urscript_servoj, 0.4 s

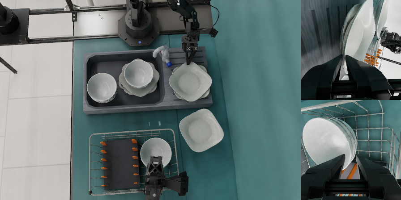R joints -7 -33 57 -2 44 90, 38 -231 112, 8 35 -93, -10 -93 -36, 17. L joints 74 -4 54 -77 57 41, 216 229 106, -3 -84 -54, -1 -54 84, 4. Camera 14 -285 1275, 2 29 -96, 100 -6 0
servoj([-0.1275, -0.5735, 0.9985, -0.0384, 0.7720, 1.5774]) # right
rq_move(184) # right
servoj([1.2830, -0.0784, 0.9448, -1.3409, 0.9912, 0.7156]) # left
rq_move(239) # left

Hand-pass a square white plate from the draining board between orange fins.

servoj([-0.1951, -0.6713, 0.8419, 0.0931, 0.8887, 1.3220]) # right
rq_move(83) # right
servoj([1.2430, -0.3062, 0.8682, -1.2886, 1.1351, 0.4448]) # left
rq_move(255) # left
